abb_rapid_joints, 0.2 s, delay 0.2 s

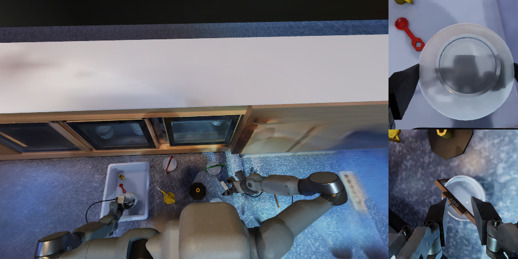R joints 35 29 -120 113 105 -21 -1, 270 -179 215, -3 46 -89, 44 -79 -43, 27. L joints 82 -5 22 -93 -81 -17 -5, 281 490 124, 58 -7 -81, -9 -100 1, 90. Camera 37 43 1508, 50 -3 -87, -5 -100 1
T_ROB_R: MoveAbsJ [35.1,29.1,-120.0,112.7,105.3,-21.1,-1.4], vmax, fine, tool0;
T_ROB_R: g_MoveTo 26.7;
T_ROB_L: MoveAbsJ [81.6,-5.3,21.8,-92.7,-80.6,-16.7,-5.2], vmax, fine, tool0;
T_ROB_L: g_MoveTo 89.8;

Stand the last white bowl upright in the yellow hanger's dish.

T_ROB_R: MoveAbsJ [24.2,33.3,-108.9,103.0,120.2,-20.9,-18.4], vmax, fine, tool0;
T_ROB_R: g_MoveTo 27.3;
T_ROB_L: MoveAbsJ [84.1,0.1,23.0,-97.6,-88.2,-26.3,3.1], vmax, fine, tool0;
T_ROB_L: g_MoveTo 49.4;
